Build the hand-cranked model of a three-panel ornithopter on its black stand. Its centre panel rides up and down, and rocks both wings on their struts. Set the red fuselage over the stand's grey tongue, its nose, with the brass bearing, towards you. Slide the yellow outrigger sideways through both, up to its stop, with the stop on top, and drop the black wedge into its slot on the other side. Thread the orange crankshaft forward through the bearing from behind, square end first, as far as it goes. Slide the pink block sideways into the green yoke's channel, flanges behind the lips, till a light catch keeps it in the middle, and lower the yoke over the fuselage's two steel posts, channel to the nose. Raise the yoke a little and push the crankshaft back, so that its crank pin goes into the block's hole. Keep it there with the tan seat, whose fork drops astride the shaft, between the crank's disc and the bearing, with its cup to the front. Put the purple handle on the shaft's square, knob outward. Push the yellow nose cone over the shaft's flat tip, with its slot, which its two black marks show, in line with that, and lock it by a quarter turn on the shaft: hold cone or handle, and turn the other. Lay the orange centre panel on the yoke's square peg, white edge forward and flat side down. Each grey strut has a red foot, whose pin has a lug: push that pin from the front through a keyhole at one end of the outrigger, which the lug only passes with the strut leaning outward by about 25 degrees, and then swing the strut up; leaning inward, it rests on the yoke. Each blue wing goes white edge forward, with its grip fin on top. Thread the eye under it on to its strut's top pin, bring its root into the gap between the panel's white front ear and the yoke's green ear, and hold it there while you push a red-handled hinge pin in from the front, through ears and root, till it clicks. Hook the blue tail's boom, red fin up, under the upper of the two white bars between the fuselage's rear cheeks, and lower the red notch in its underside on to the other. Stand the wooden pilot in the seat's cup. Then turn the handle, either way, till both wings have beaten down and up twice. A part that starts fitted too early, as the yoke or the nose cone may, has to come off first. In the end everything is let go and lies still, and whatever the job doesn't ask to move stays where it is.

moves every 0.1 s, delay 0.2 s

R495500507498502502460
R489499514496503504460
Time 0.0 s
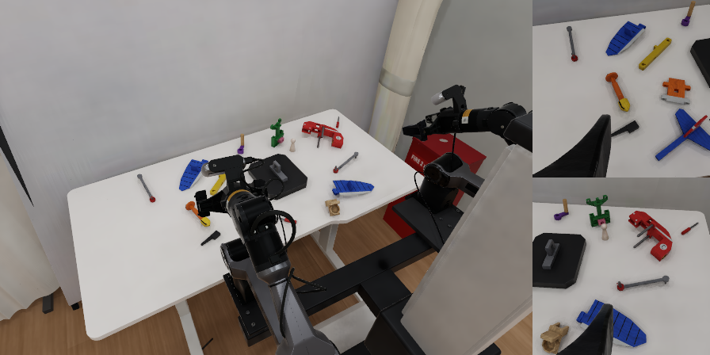C543 R605629448452554569583502556100 L473630383468555577593504536100

R477502531491507507475
R468504545488510509494
R464512554486513511500
R465518558485515513500
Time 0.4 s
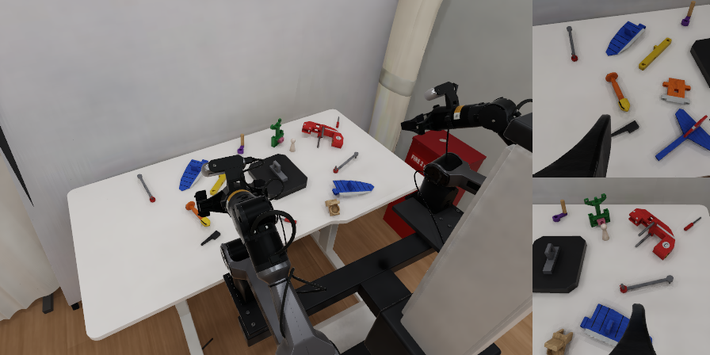C543 R600630456454559566585510551061 L473630383468555577593504536100

R469528557485517513500
R473534556486519513500
R480542552486520512500
R485547549488520510500
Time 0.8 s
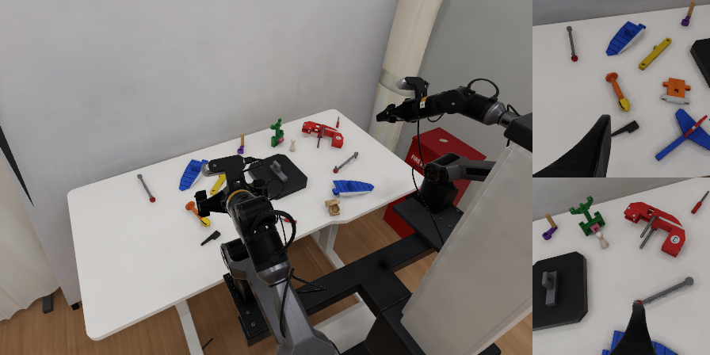C543 R589640474457566562590530530061 L473630383468555577593504536100

R486547546490518509500
R485544544492518510500
R477535547498514509500
R469525551504511508500
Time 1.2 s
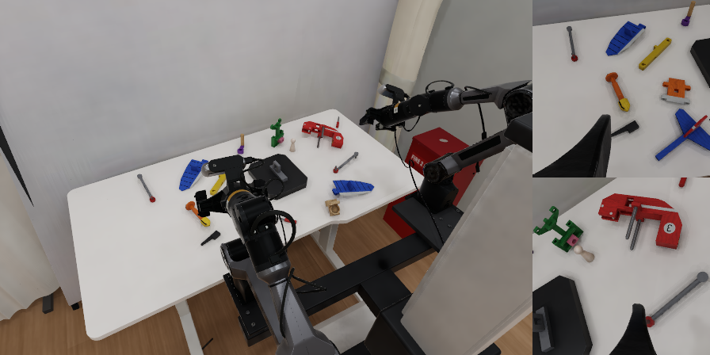C543 R584658488464573558591541505061 L473630383468555577593504536100

R466522557510512503500
R467524559513512500500
R478535554514514493500
R487544549514516488500
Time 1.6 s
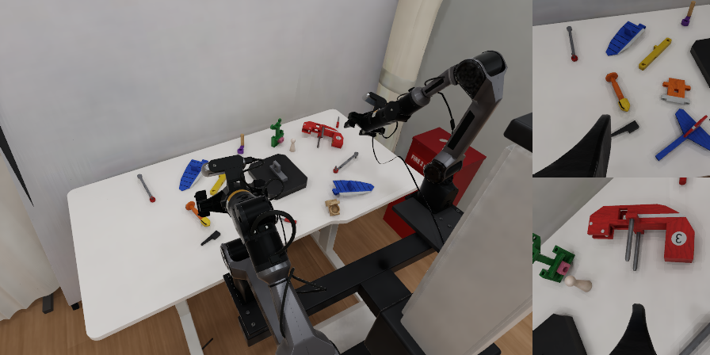C543 R574670504469569565589545494061 L473630383468555577593504536100

R499548537513516482500
R508548527513516478500
R512535517510512481500
R511523510508509485500
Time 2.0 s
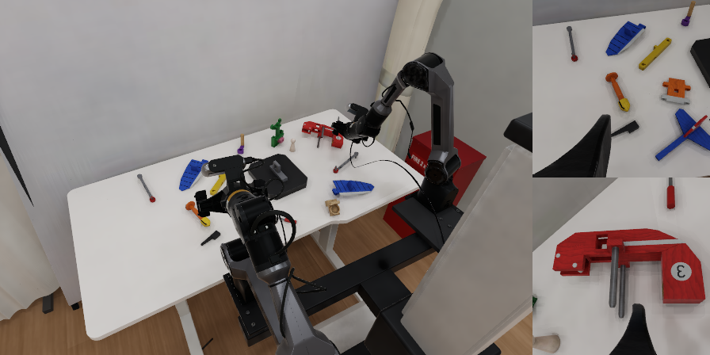C543 R573688516493564577594530483061 L473630383468555577593504536100

R506509506506505492500
R502501505504502496500
R499497504503500498500
R498496504
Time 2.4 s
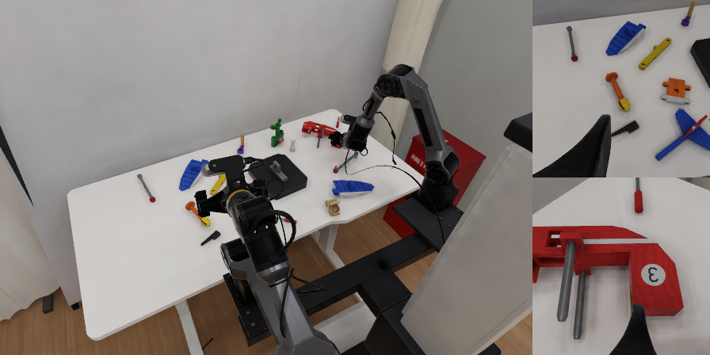C543 R577695518507560580595519477061 L473630383468555577593504536100

R497496504
R497497504
R498498503
R499499502
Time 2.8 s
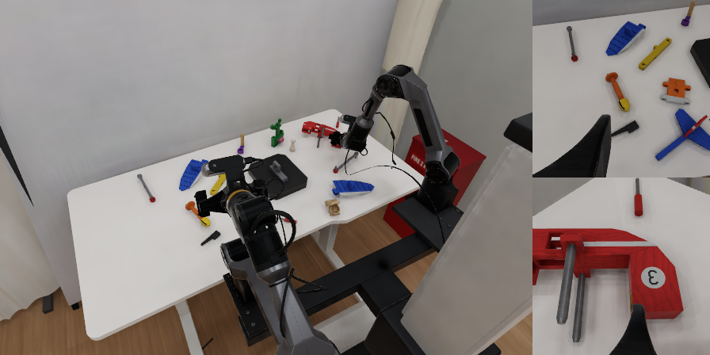C543 R576694519507559581596519478061 L473630383468555577593504536100

hold
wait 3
R499503506
R498506512
R496510521500500501500
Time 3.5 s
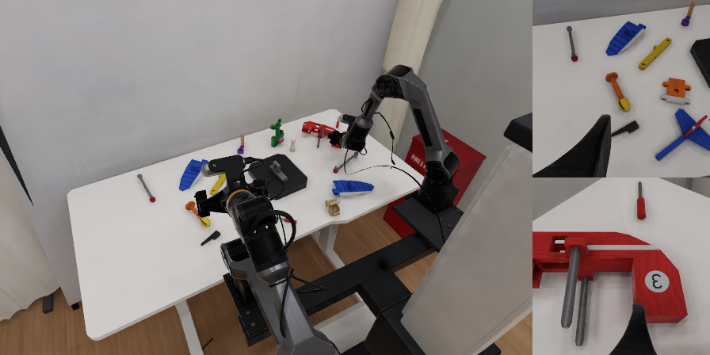C543 R576694519507558581596518478061 L473630383468555577593504536100

R496514527
R498515525
R499514520
R500511513
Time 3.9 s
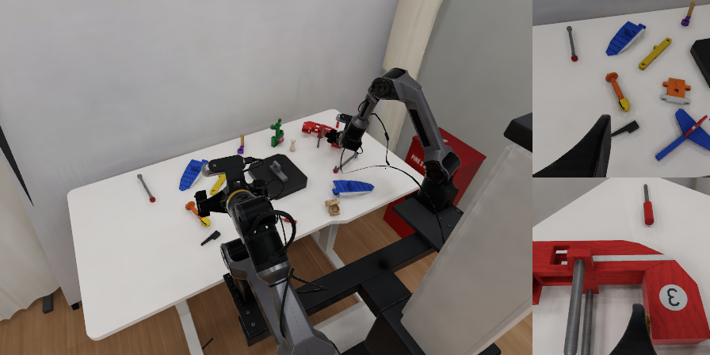C543 R574697527508557582595520477061 L473630383468555577593504536100

R500508508
R500505504
R500503502
R499502501
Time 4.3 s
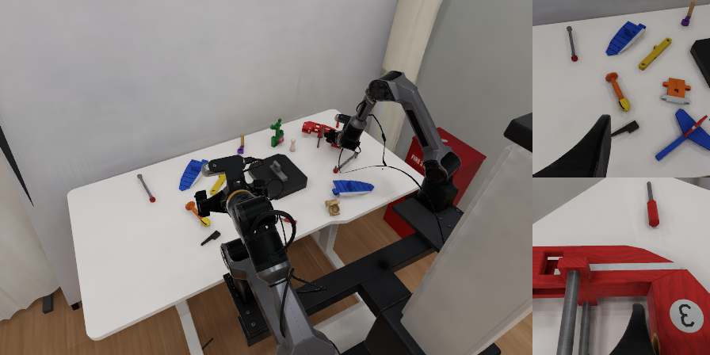C543 R575700530508557582595519477061 L473630383468555577593504536100

R499502501
R500502500499499500471
R500501500500499500471
R500501500500499500484
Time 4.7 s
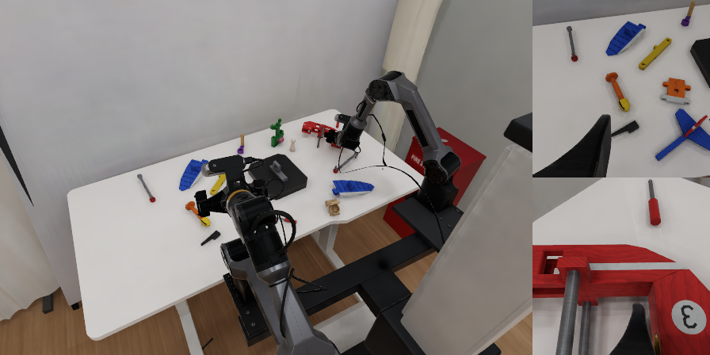C543 R574700530507558581596519478048 L473630383468555577593504536100

R500501499500500501490
R501500499500500501490
R501500499500500500490
hold
